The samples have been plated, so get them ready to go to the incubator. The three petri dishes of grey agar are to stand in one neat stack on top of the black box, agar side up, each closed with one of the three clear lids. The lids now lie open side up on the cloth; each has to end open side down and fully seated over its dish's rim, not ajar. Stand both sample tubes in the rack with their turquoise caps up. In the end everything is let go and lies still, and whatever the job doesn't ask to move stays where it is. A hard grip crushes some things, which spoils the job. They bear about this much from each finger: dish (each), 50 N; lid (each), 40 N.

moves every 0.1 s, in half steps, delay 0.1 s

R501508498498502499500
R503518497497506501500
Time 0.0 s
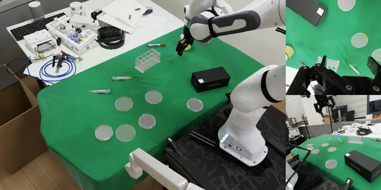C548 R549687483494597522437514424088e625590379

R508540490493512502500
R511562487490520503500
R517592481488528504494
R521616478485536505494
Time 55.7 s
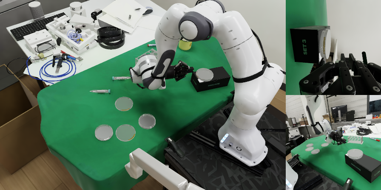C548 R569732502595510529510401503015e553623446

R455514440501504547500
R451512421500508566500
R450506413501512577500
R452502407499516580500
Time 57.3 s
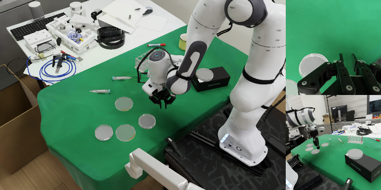C548 R526753448512599504598489483023e579593425

R444532423495530521500
R457528449496524511500
R466524469497518508500
R477516488499514504500
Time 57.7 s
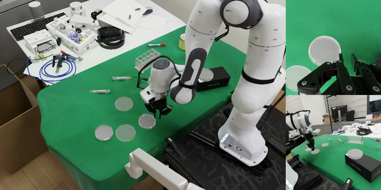C548 R519756435501600500596499472023e575594425

R483510500499510502500
R487508508501508503500
R486506510501506503500
R487506508502506501500
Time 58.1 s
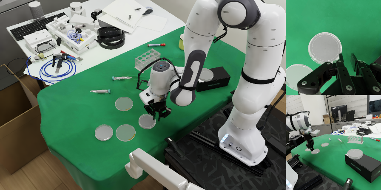C548 R518757434500600500595500469023e573595425

R487506506
R488504504
R492504504
R497502503
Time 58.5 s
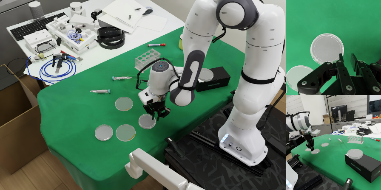C548 R517758434500600500594500467023e572596426

hold
hold
hold
hold
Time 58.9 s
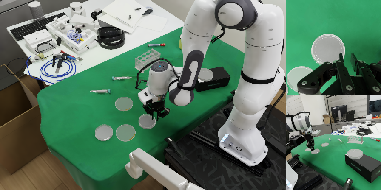C548 R517758435500600500594500467023e571596426

R500502500
R500504500
R500512500
R500518500
R498526499
R496532499
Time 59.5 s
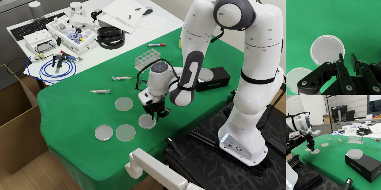C548 R517760435501600501594500467023e570597426

R496534499
R494536498
R494530498
R494524498
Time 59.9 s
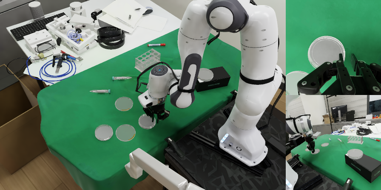C548 R517764435501600501594500467023e566600427

R494516498
R496508501
R496502501
hold
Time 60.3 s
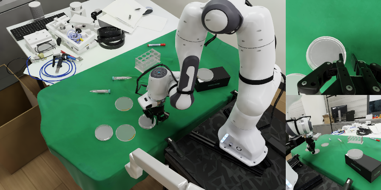C548 R517766435501600501594499467023e563602428

hold
hold
hold
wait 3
R502500501500500500478
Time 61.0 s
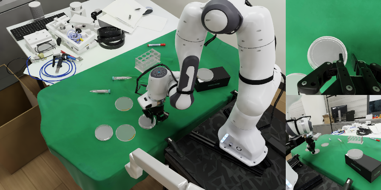C548 R517766435500600501594500467023e563602428

R502500501498500499478
R502500501498500499481
R502500501498500499491
R501500498
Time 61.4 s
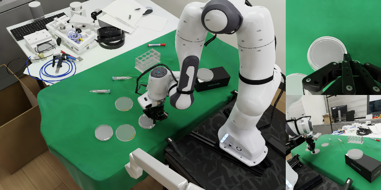C548 R517766435500600500594500467003e563602428

hold
hold
hold
hold
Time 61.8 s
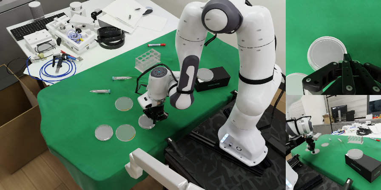C548 R516766435500600500594500466003e564602429

hold
hold
R508488507500500500498
R513476511500502500498
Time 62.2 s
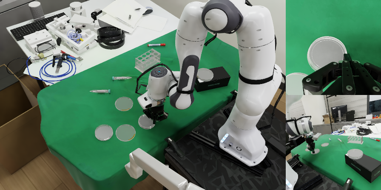C548 R516766434500600500594500467003e565601430

R529458527500516500498
R544442539503530499498
R562430552503542499498
R577422559504548499498
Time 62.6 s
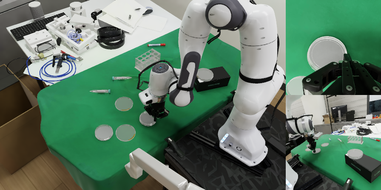C548 R518763438500600498591500458003e569600431

R583424561505548498498
R587428560505548498498
R571442544505538498498
R570448544505538498498
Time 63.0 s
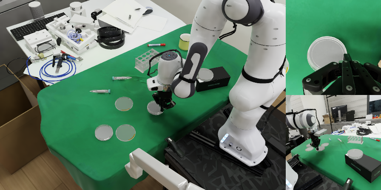C548 R528755448499600498578499437003e580593428

R571450544505540498498
R561456538503534499498
R564456546504536499498
R568454549504540499498
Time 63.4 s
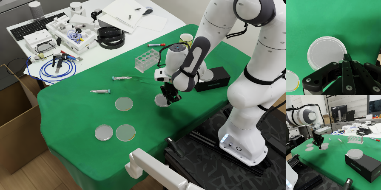C548 R536750455499600498564499423003e587589422

R559460542505534498498
R564458546503538497498
R567458551503540497498
R559462544503536499498
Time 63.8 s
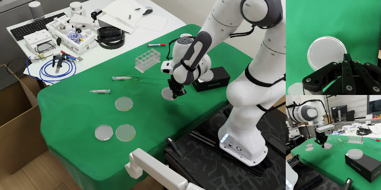C548 R544745462500600498549499413003e591587417

R562462547504540499498
R566462549503544499498
R558466541503540499498
R560466547503544499498
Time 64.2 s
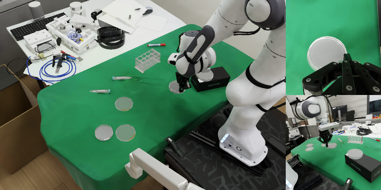C548 R552741470500600499533499406003e594586413

R561466549503546499498
R551470541502542501498
R553470548502544501498
R555468553502546501498
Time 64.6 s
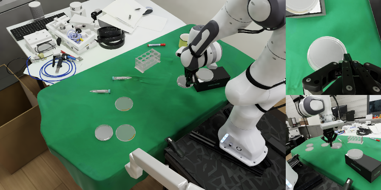C548 R562738477500600499512499401003e597585412

R547472548500540500498
R552474552501544498498
R556476558501546498498
R548480551501540498498
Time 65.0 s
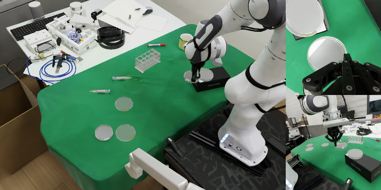C548 R569736484499600499494499400003e599585412

R555488555501542498498
R555494555501542498498
R548500551499538497498
R543512547499536497498
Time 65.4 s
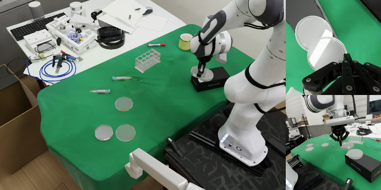C548 R579734492499600501473500404003e600585414

R535518540499532497498
R528522535499528497498
R522522533501524498498
R518520532501520498498
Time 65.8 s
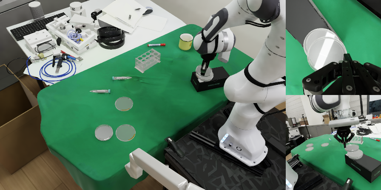C548 R584736496499600499460498408003e601586419

R513514528503516499498
R508514524503512497498
R503516520505510498498
R502518518505508498498
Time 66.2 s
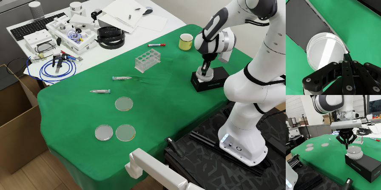C548 R585739498499600498456498410003e602587423

R503520516504508499498
R503518516504506499498
R503512516505506498498
R503506516505506498498
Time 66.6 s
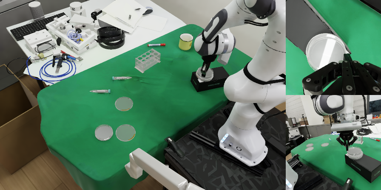C548 R585741498499600498455498411003e602588426

R501502515505504498498
R502500513505504498498
R502500513505504498498
R500500511
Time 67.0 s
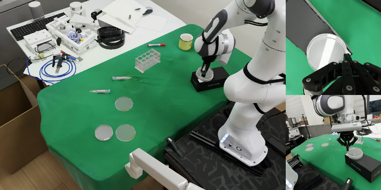C548 R586741499500600499454499411003e602588427

R498500506
R495500502
R496500501
hold
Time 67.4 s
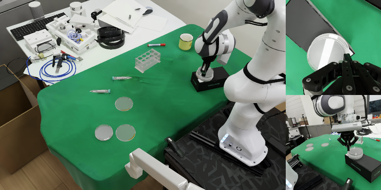C548 R586741500500600500453500412003e602588427

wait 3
R500502500
R500504500
R500504500
R500506500
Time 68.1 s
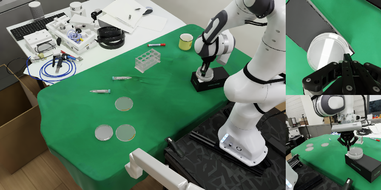C548 R586742500500600500453500412003e602588427

R500504500499500502522
R500504500499500502522
R500502500500500500519
R500500500500500500510
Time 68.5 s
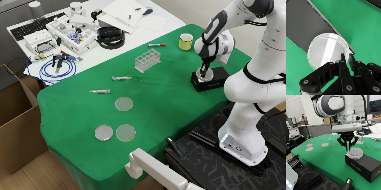C548 R586742500500600500453500412019e602589428

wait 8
R500494500
R500488500
R500474500
R501458498
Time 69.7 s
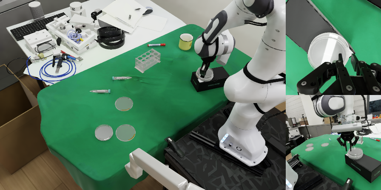C548 R585742500500600501453501412025e602588428

R498446493
R494438487
R473450476497496501500
R449466465497492501500
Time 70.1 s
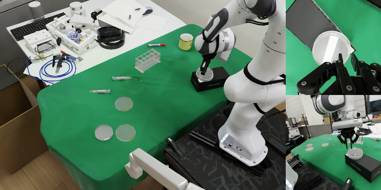C548 R585737501501600502454502411025e602587424

R423486454495484502500
R408502442495478502500
R388514433495470502500
R375520428496466501500
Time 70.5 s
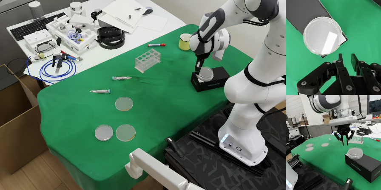C548 R574735498501600502462502407025e600587421

R365528427497462501500
R358534429497460501500
R358540433497458501500
R360542440497458501500
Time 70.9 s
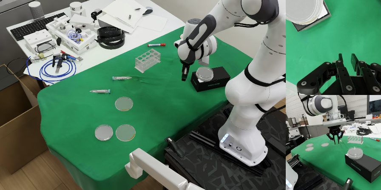C548 R551739486501600500485500401025e594588422

R358544446499458502500
R355546449499458502500
R353548448497458501500
R352548446497458501500
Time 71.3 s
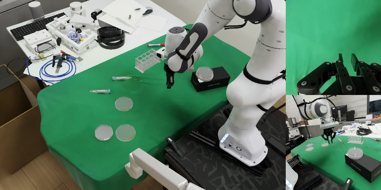C548 R533744478500600501505501400025e588591427

R349548447497458501500
R349550447498458499500
R350550449498458499500
R354552451496458499500
